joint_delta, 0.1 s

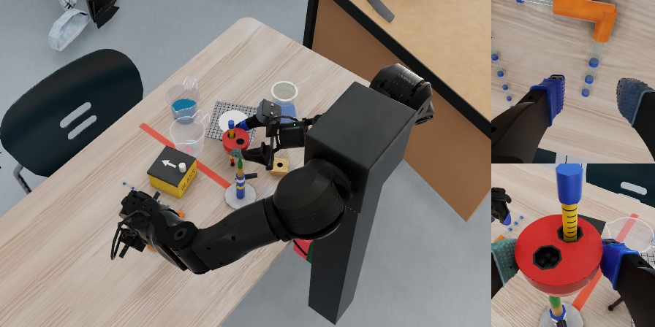R joints 7 40 -55 125 24 -26 -19, 275 -11 233, 79 51 -34, 55 -84 0, 62. L joints -58 -43 82 49 82 -15 -43, 361 243 61, 27 -6 -96, -23 96 -13, 41. Camera -186 544 1206, 35 -44 -83, -78 -63 1

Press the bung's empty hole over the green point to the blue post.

R476479503485473495515460 L500500500500500500500501
